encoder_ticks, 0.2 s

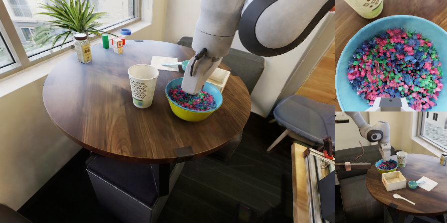R joints 4 23 4 -125 -5 148 57, 551 81 104, 0 -2 -100, 0 -100 2, 0. Camera 450 505 373, 30 -69 -66, -86 -49 12
2099,2314,2092,622,1994,3734,2697,0

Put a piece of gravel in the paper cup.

2098,2310,2093,625,1995,3732,2696,0
